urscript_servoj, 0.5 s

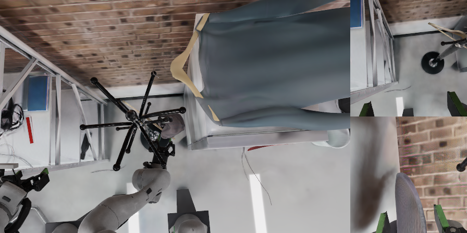R joints 88 55 -45 -144 -129 142 29, 463 -218 1129, 88 -24 -41, 24 97 -5, 57. L joints -4 -62 -9 -159 -4 125 -8, 349 236 1556, 48 0 -88, 2 -100 1, 87. Camera 380 -268 2419, 15 -1 -99, -7 -100 0
servoj([1.5444, 0.9637, -0.7863, -2.5174, -2.2534, 2.4851, 0.5101]) # right
rq_move(90) # right
servoj([-0.0654, -1.0889, -0.1570, -2.7742, -0.0679, 2.1890, -0.1464]) # left
rq_move(2) # left

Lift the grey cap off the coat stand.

servoj([1.4775, 1.0323, -0.7883, -2.4346, -2.2587, 2.5155, 0.4935]) # right
rq_move(0) # left
